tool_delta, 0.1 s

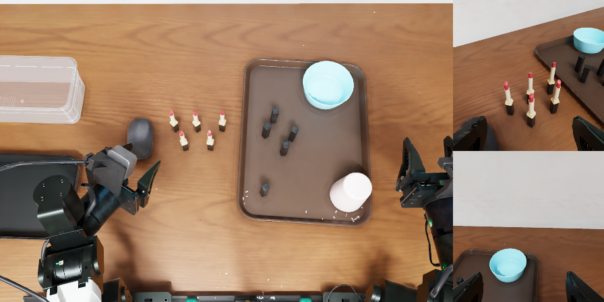R 310 592 220, -3 17 99, 100 0 3, 58. L -153 715 240, 51 31 80, 84 0 -54, 60. Camera 908, 0 94 34, 100 0 0

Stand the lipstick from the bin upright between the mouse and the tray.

done
